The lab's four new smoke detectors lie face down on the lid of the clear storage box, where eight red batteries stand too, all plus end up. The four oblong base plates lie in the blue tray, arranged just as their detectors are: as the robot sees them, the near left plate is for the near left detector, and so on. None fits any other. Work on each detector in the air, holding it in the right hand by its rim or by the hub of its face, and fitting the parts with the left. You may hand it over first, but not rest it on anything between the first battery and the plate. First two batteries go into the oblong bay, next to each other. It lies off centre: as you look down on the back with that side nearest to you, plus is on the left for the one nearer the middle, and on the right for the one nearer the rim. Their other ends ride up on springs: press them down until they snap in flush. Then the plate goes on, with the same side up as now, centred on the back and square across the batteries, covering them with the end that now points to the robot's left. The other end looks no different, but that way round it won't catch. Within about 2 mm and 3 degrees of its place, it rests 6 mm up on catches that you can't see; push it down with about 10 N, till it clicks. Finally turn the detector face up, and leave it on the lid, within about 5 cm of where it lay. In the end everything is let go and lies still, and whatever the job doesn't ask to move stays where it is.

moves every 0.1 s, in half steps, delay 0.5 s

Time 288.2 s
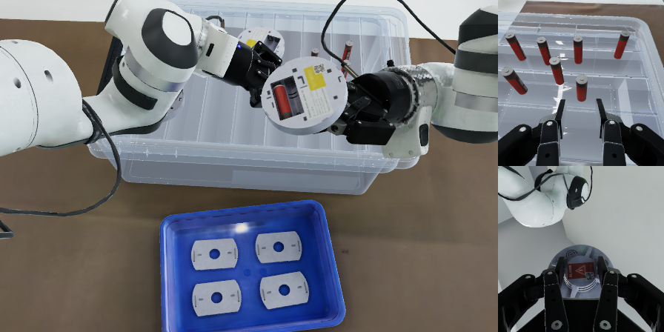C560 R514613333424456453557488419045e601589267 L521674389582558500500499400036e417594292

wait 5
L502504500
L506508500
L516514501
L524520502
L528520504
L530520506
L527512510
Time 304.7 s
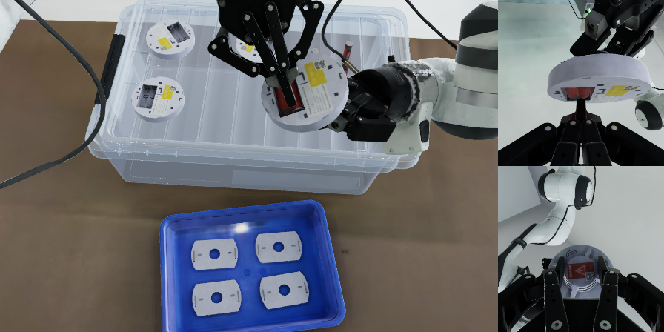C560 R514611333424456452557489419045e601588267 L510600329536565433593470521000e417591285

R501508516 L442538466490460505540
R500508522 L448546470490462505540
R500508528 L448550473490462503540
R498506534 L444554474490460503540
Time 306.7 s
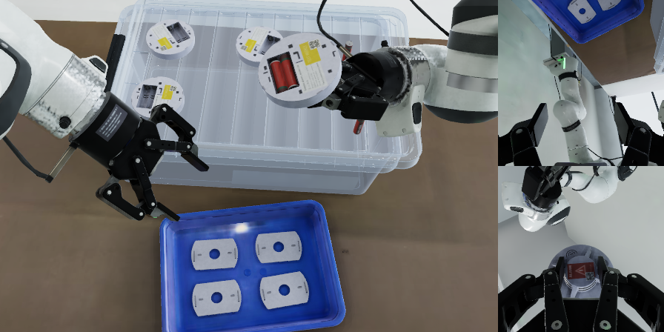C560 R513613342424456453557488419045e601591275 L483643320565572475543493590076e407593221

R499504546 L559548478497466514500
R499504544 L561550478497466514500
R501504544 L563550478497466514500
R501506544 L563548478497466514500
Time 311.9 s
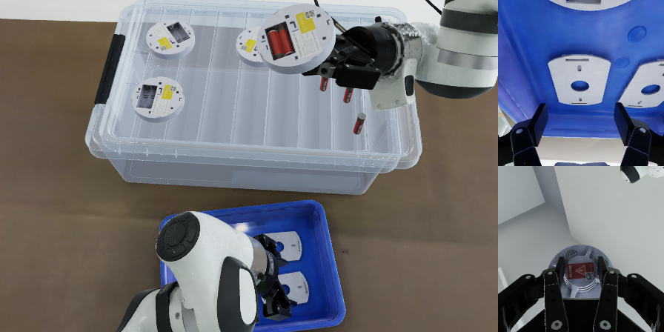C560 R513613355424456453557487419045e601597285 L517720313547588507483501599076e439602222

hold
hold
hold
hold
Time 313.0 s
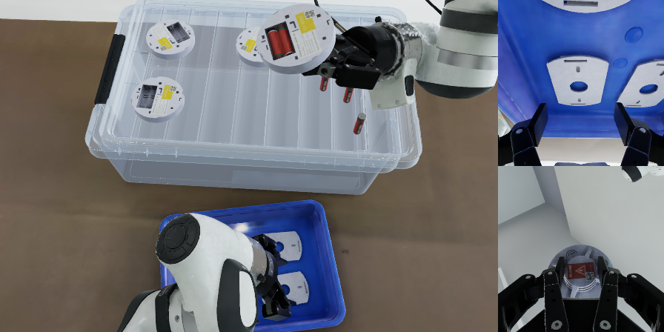C560 R513613355424456453557487419045e601597285 L517720313547588508483500599076e439603221

L503520514
L507512514
L509508511
L511504509
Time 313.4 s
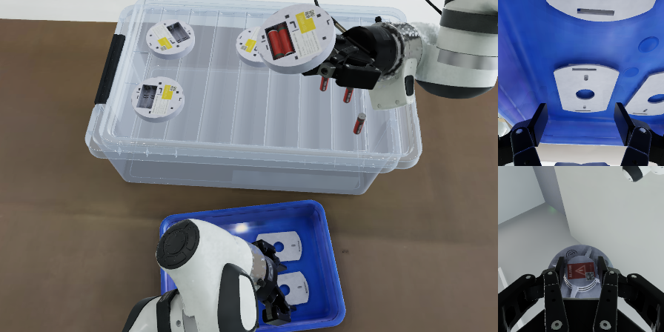C560 R513613355424456453557487419045e601597285 L517724312547588507482502598076e440604221

L511502509
L511502509504504502490
L511502509504504502490
L511502511504502502490
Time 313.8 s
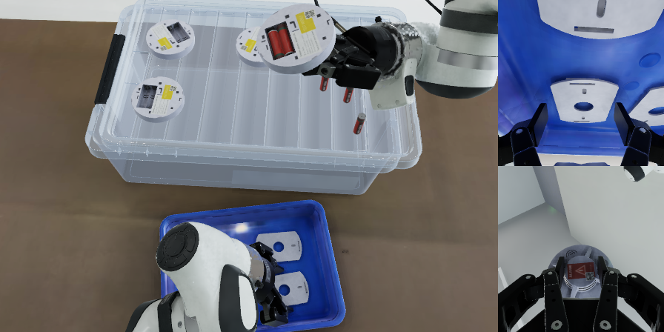C560 R513613355424456453557487419045e601597285 L516726312546588507482502598076e442605221

L509500509
L504500506
hold
hold
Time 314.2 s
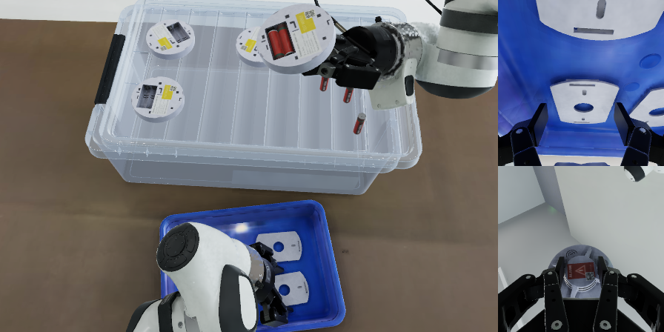C560 R513613355424456453557488419045e601597285 L516727312546588507482502598071e442605221

hold
hold
hold
L498500498500500500460
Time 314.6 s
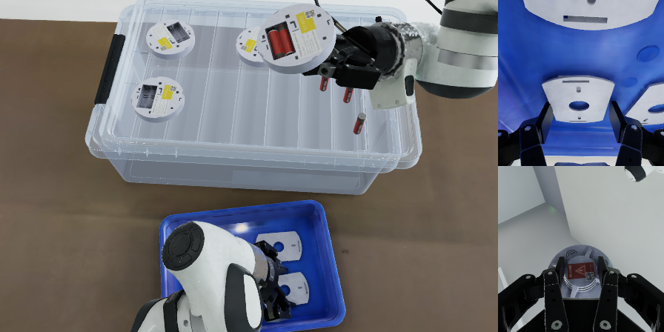C560 R513613355424456453557488419045e601597285 L517727313546588508483500599066e443605222

L498500498500500500460
L498500498500500500460
L496502498500500500460
L496502498500500500460
L496502498500500500460
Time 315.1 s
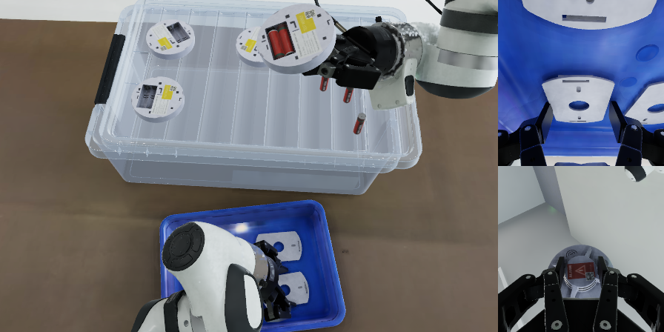C560 R513613355424456453557488419045e601597285 L517727313546588508483500599065e443605222

L496502498
L496502498
L496502498
L496502498
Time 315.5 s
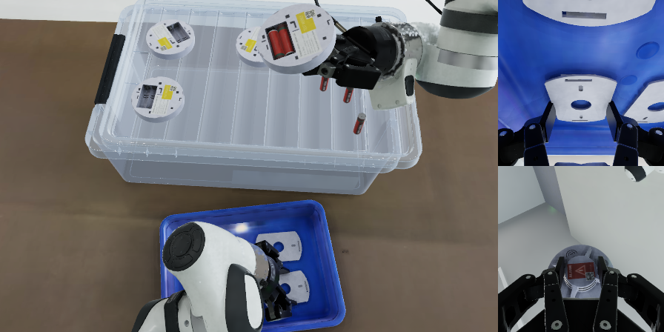C560 R513613355424456453557488419045e601597285 L518727313546588508483500599060e443605222

L496494498
L496488498
L496464498
L496440496
L494402494
L491378489494498498490
L487362483492498499490
L481356483492496499490
L468356498494496498490
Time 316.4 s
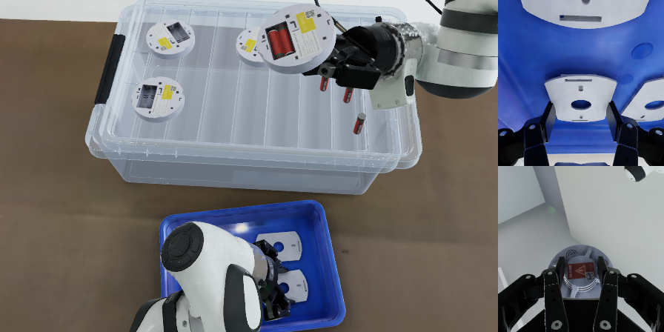C560 R513613355424456453557488419045e601597285 L517724314546589510484498599060e440604221

L457358513496494496490
L442364532498494496490
L431370545500492494490
L427376553499492492490
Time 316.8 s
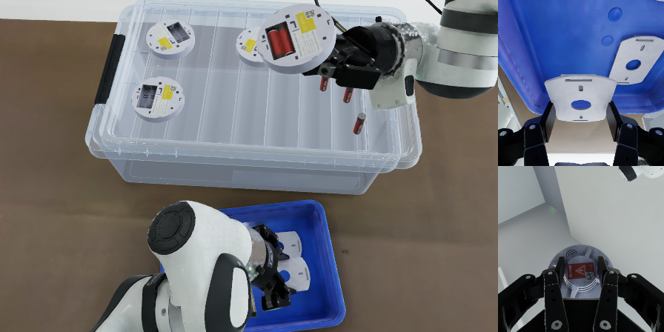C560 R513613355424456453557488419045e601597285 L516707314547588509485498599060e431601217

L428376555497494492490
L430376555497496492490
L434374557497498490490
L434374561497500490490
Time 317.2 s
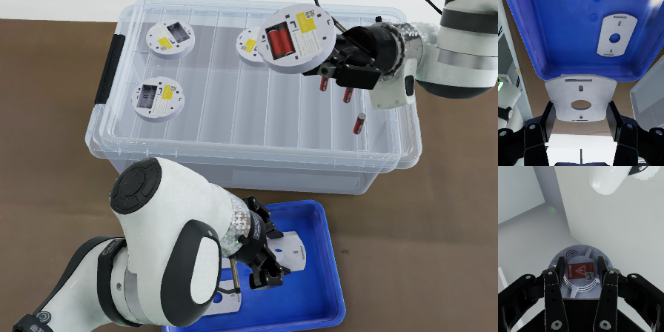C560 R513613355424456453557488419045e601597285 L511685318550586508486499599060e421601211

L430376565497500492490
L429376569497500492490
L429376573497500492490
L431378575497500492490
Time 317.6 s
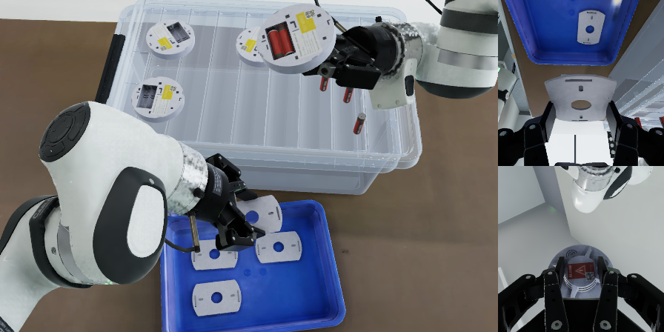C560 R513613355424456453557488419045e601597285 L501666326554583511483498598060e418602209

L431380579495500490490
L437380580493502490490
L441378582493502490490
L459372571493504490490
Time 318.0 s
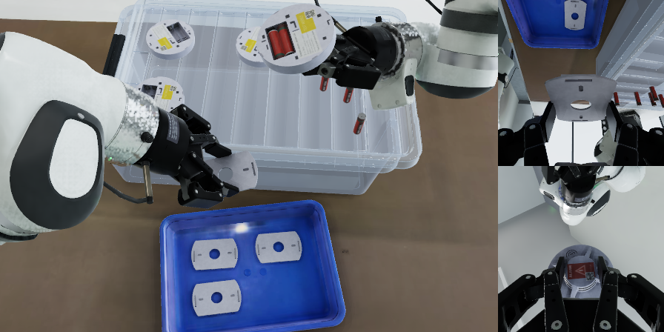C560 R513613355424456453557488419045e601597285 L492646334560579513482498598060e417601211

L476368560493502490490
L505374550491502493490
L529382544492500495490
L553416542490498499490
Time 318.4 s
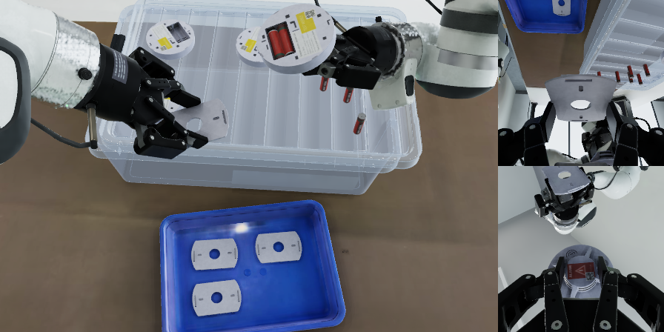C560 R513613355424456453557488419045e601597285 L483626342564575516481496598060e416598215

L567448545488498501490
L577472547488496503490
L580488553490496503490
L580494559490494503490
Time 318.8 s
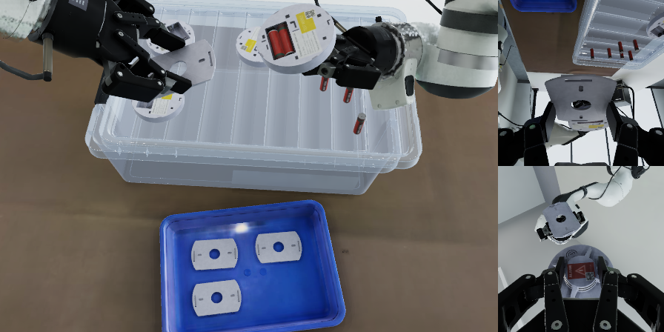C560 R513613355424456453557488419045e601597285 L482605347570570516483495598060e415593223

L576496559490494503490
L548498555492494501490
L538504554492494501490
L530510552492492501490
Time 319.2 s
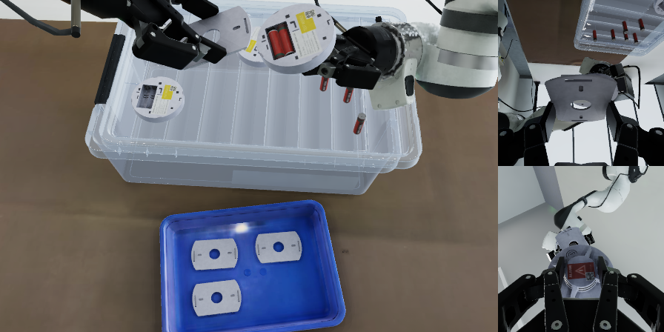C560 R513613355424456453557488419045e601597285 L494595348571569514484496599060e415590229

L530514550492492503490
L527514548492492503490
L517510545492494501490
L509510545494494500490
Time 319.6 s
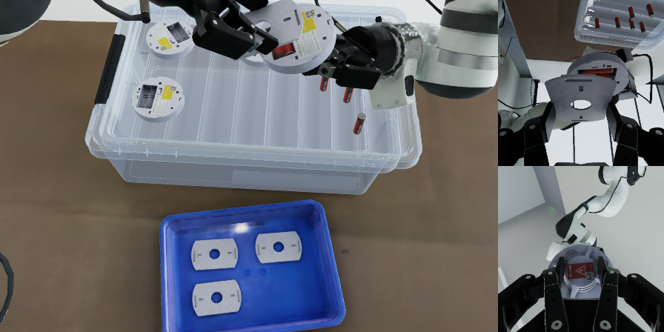C560 R513613355424456453557488419045e601597285 L506594350571570513485497599060e417589236

L503512544494492500490
L503516544494492500490
L503518542494492500490
L501520542492492501490
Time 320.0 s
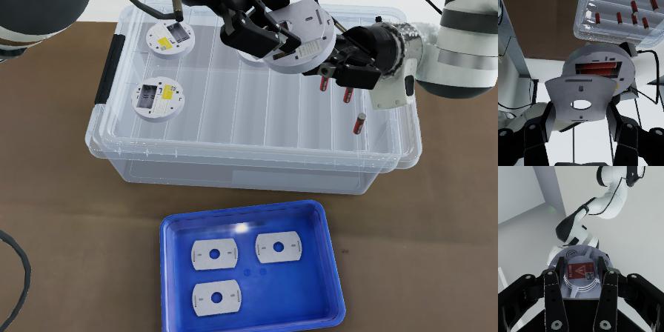C560 R513613355424456453557488419045e601597285 L512596351570570513485497599060e417588239

L497520540492492503490
L495522540492492503490
L493518541492492501490
L491516541494492500490
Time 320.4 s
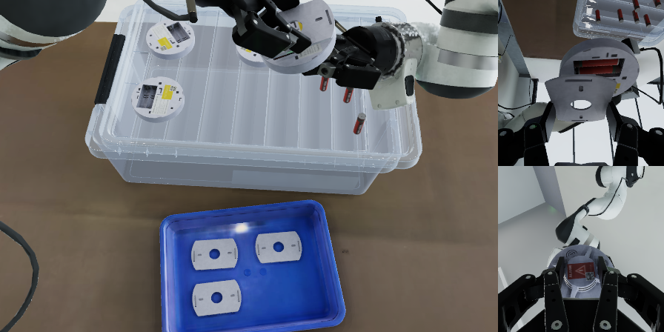C560 R513613355424456453557488419045e601597285 L515597352571570513485497599060e417588240

L489514539494492500490
L489514537494492500490
L489514537494492500490
L489514537494492500490
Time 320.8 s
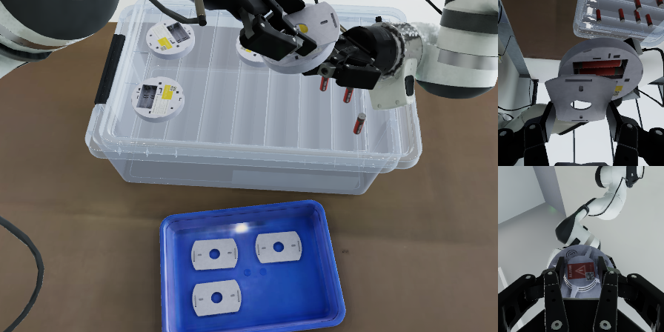C560 R513613355424456453557488419045e601597285 L516598352570570513485497599060e418588241

L490512533494494500490
L494508522494496500490
L499502510
L502494502
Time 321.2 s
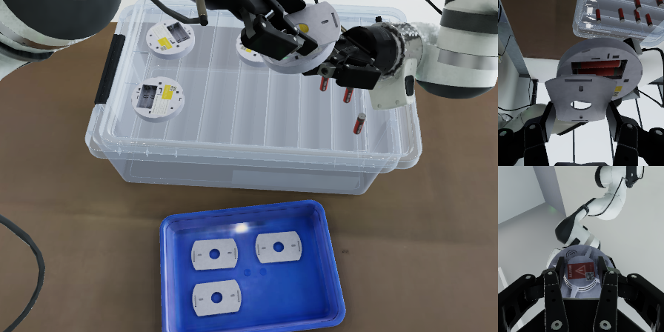C560 R513613355424456453557488419045e601597285 L516598353571570513485497599060e418587241

L504490498
L502490496
L500496496
hold
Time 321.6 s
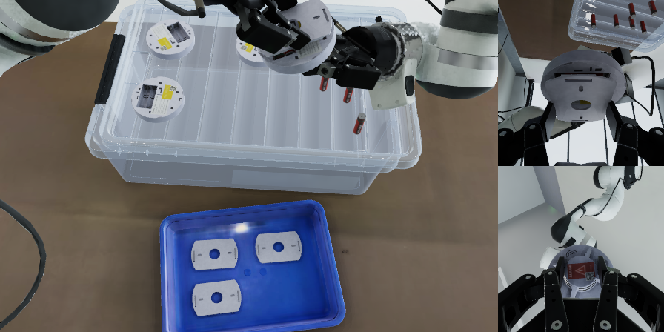C560 R513613355424456453557488419045e601597285 L515601357570570513482500598060e417587244

L498502498
L498502498
L498502498
L498502498
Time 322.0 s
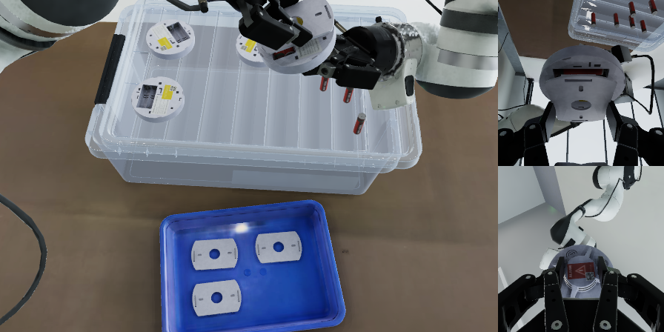C560 R513613355424456453557488419045e601597285 L515600358570570513481500598060e417587245

L498502498
L498502498
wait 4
L498502500
L498504500502500502490
L498510500
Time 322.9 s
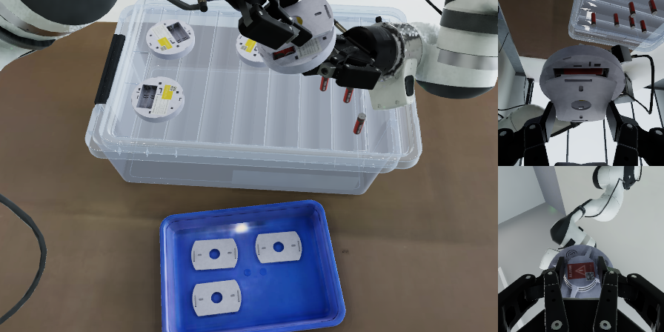C560 R513613355424456453557488419045e601597285 L515600357570570513481500598060e417587245

L498514502
L500518502
L502522502500500502490
L502522502
L504518504
L502514504
L502510506
L502510504
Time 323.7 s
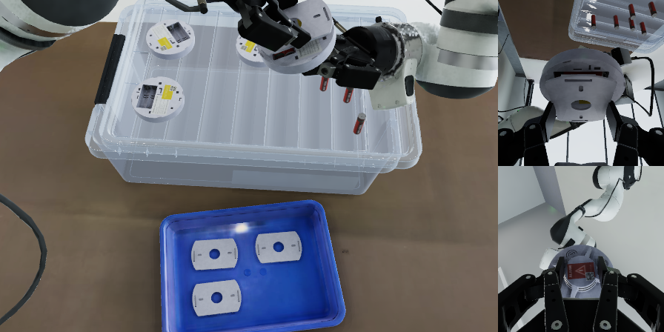C560 R513613355424456453557488419045e601597285 L515601357569571513481500598060e417587245

L502510504
L502510504
L502510506
L502508504
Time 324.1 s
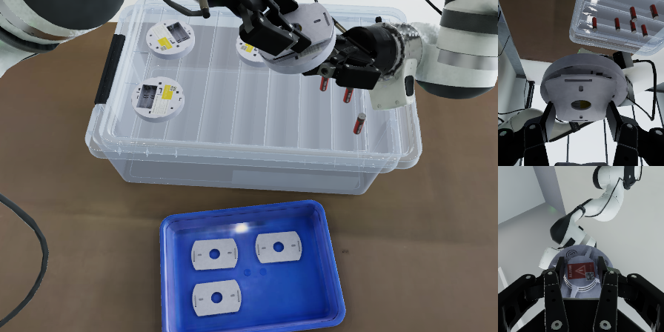C560 R513614355424456453557487419045e601597285 L515602357569571512482501598060e418587245

L502508502
R500496498 L502506500
R500496498 L502506498
R500496498 L500504496
R500496498 L500504496
R500496498 L500504496
R500496498 L500504496
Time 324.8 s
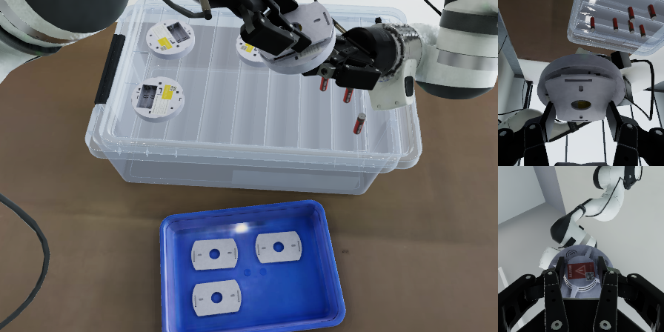C560 R513614356423455454557487419045e601597285 L515603358569571514481500598060e418587245

R500496498 L500504496
R500496498 L500504496
R500496498 L502504496
R500496498 L502502496
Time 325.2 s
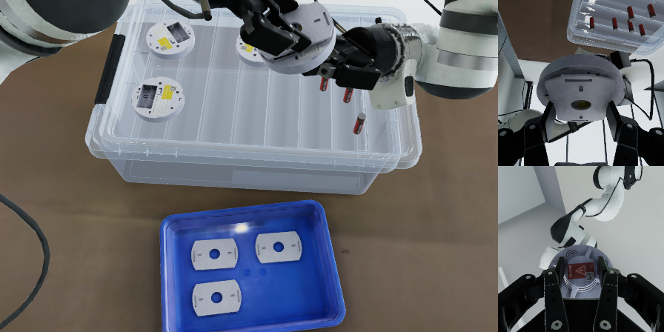C560 R513614356423456453557487419045e601597285 L515603358569571513481500598060e418587245

R500494498
R500494498
R500494498
R500494498
R500494498 L502504498
R500496498 L504508498
L504512500
L506518500
L506520500
L506524500
R498496498 L506522498
R498494498 L504522498
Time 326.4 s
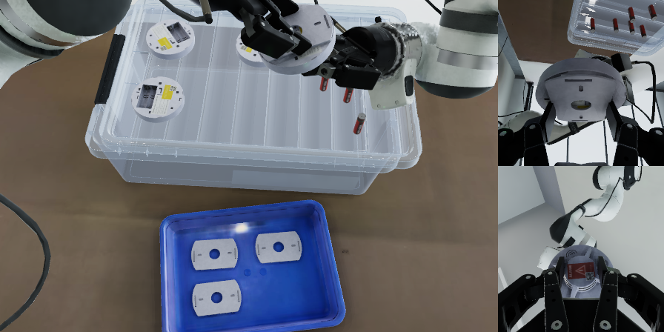C560 R513614355424456453557488419045e601597285 L515604358569571513482500598060e418587245

R498494498 L504522498
R498494498 L504522498
R498494498 L504522498
R498494498 L504522498
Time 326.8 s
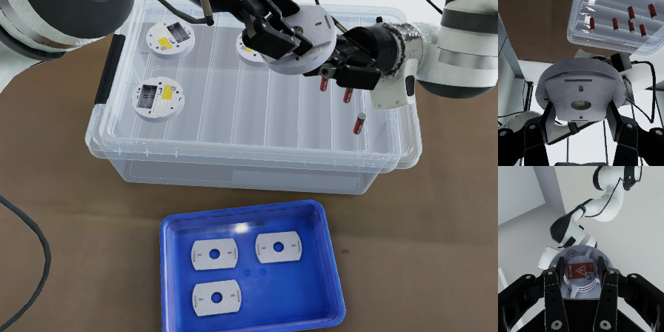C560 R513614356423456453557487419045e601597285 L516604358569571514481499598060e418587244

R498494498 L504522498
R498494498 L504522498
R498494498 L504522498
R498494498 L504522498
R498494498 L504522498
R498494498 L504522498
R498494498 L504522498
R498494498 L500510498
R498494498 L498498496
R498494498 L498498496498500500514
R498496500 L498500498498500500512
L500504498498500500512
L500506498496500500508
R505508510 L502506498
R505508510 L502508498
R505508510 L502508498
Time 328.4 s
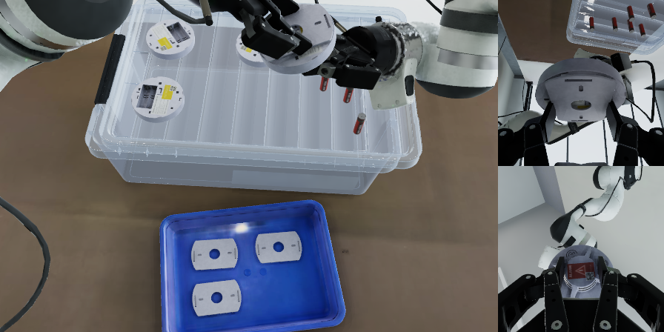C560 R513613355424456453557488419045e601597285 L515604358569571514481499598062e418587244

R505508510 L502508498
R505508510 L502508498
R505508508 L502508498
R505508508 L502506498
R502506506 L500500498
R502506504 L498492498
R500504502 L486480495500504502500
R500504500 L474468494504506504500
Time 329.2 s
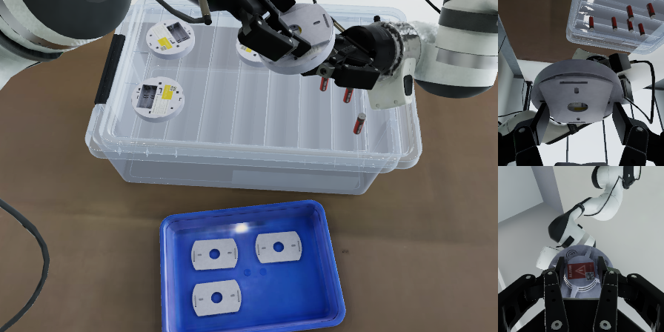C560 R513613355424456453557488419045e601597285 L515604358569571514481499598073e418587244

R500504500 L445466488515512509500
R500506498 L417464486523516514500
R500510494 L419466488523514514500
R498512496506500498490 L409476488525514514500
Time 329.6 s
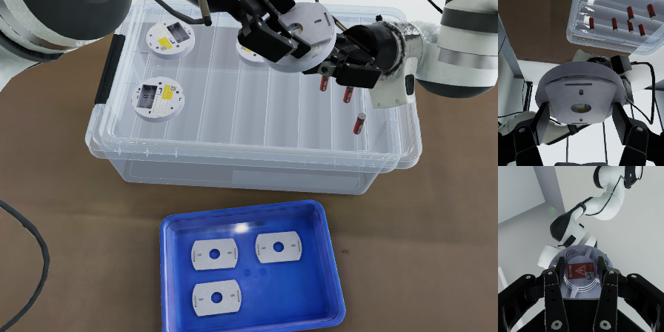C560 R513613355423456453557488419045e601597285 L515604358569571514481499598073e418587244

R498514496508504499490 L405488488527514516500
R496516498510506499490 L403496491529514516500
R494520502518512499490 L400506497529516518500
R494524504526516498490 L398514501529516518500
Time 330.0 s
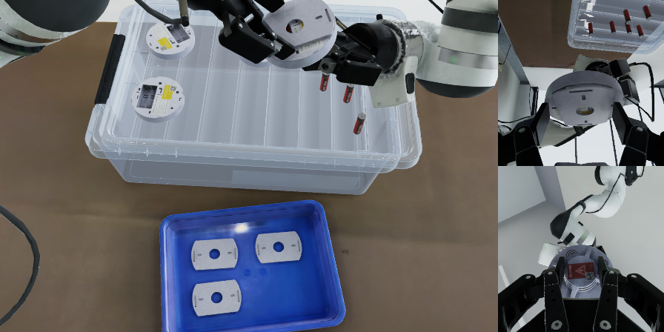C560 R513612356424455454556487418045e601597285 L510603357567573513488493599073e417587242

R494524504530520498490 L402516505527516518500
R494526502534520498490 L402520507527518518500
R494530500536522496490 L402522509527518520500
R492532499536520496490 L404522511527518518500
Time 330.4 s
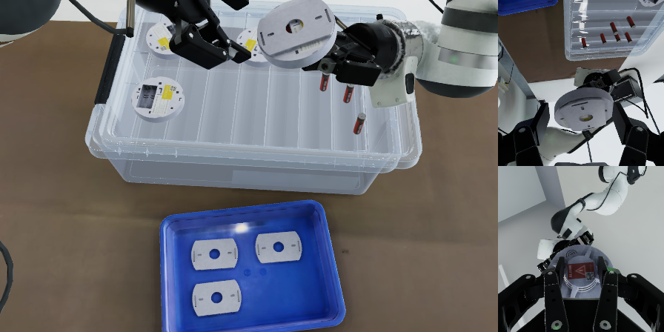C560 R513612356423455455556488418045e601597285 L498603356564576516498481598073e416588237

R492534499538520493490 L404520511527518520500
R492536497538520493490 L405520513527518520500
R494536496538520493490 L409518514529518520500
R494538496540520493490 L409518516529520520500
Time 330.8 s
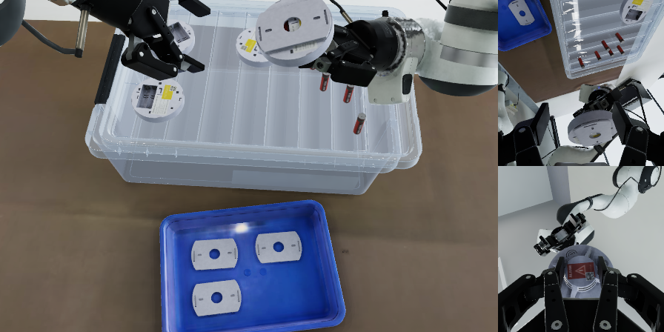C560 R512613359420458458547498412045e601596284 L485609358559578520510468594073e415589232

R494540496544522493490 L407520516532522522500
R494538494540518493490 L419512516527518520500
R494538496541520491490 L433504513530520522500
R494540498547520491490 L445496510532524526500
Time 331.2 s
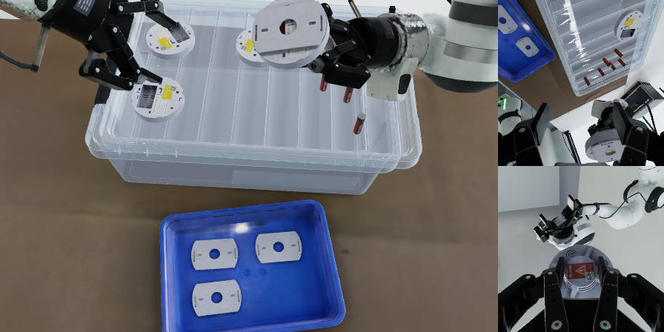C560 R511615362415464461537512408045e601595282 L472616360553582522525460588073e413590230

R494544500551522488490 L462486505534528530500
R494544500555522488490 L474480502534530532500
R494544500555520488490 L482474501534530532500
R494544500557520488490 L486472501532530534500
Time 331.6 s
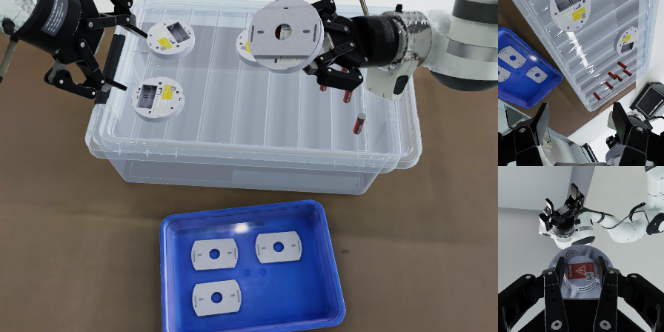C560 R510617364411471465527527408045e601594280 L460623362548584526540453579073e412591228

R496544500557518486490 L486472503532532534500
R496544500557518486490 L488472505533532536500
R496544502559516484490 L488472505531532536500
R496544502559514484490 L488474505529532536500
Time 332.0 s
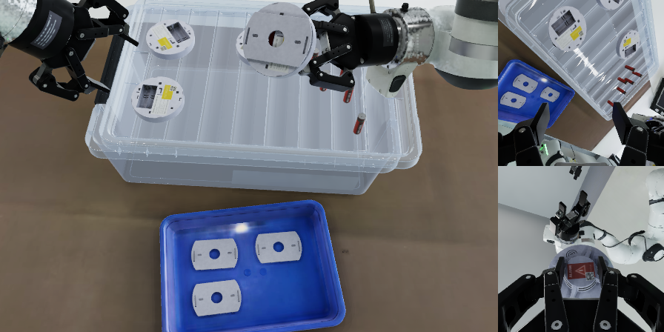C560 R509621367406481472516549414045e601593277 L456625363540586531561450562073e412591225

R496544502559512482490 L488472505529532536500
R498544502559510482490 L486472505527532538500
R498544502559510480490 L486472505527532538500
R498544502559508480490 L488470505525532538500
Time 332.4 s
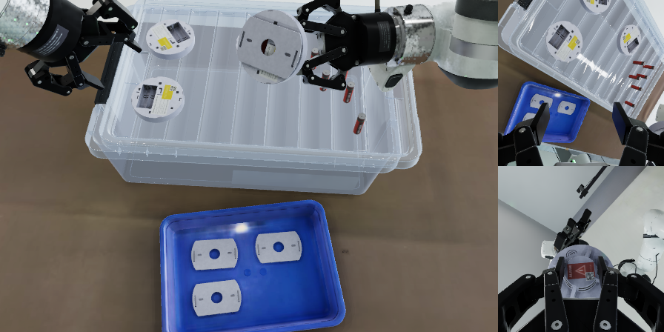C560 R507624370403490478510566426045e601591274 L456625363533588535577454545073e411592224

R498542502559508478490 L488470505525532538500
R496542502561506478490 L488470505523532539500
R496542502560504476490 L488470505521532539500
R496542502558502476490 L488470505521532539500
